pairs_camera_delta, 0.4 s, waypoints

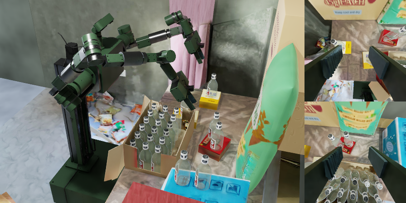R 193 12 1671, 56 74 38, -18 56 -81, 52. L 282 -245 2016, 45 81 38, -31 54 -78, 52. Camera 1303, 0 -83 -56

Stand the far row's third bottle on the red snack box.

done
